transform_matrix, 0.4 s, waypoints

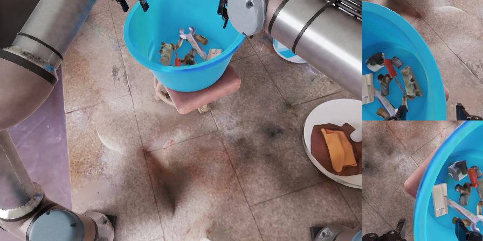R 551 -85 364, 14 16 -98, 33 92 20, 74. L 663 233 365, -8 -19 -98, 32 92 -21, 75. Camera -2 -11 874, 45 13 -88, 6 -99 -11
right matrix: -0.935 0.326 0.143 0.551 0.347 0.923 0.164 -0.085 -0.078 0.203 -0.976 0.364; gripper: 0.074
left matrix: -0.944 0.321 -0.076 0.663 0.330 0.924 -0.193 0.233 0.008 -0.207 -0.978 0.365; gripper: 0.075

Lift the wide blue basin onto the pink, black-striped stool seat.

right matrix: -0.934 0.326 0.143 0.557 0.347 0.923 0.166 -0.086 -0.078 0.205 -0.976 0.409; gripper: 0.075
left matrix: -0.944 0.321 -0.075 0.669 0.330 0.924 -0.193 0.234 0.007 -0.207 -0.978 0.409
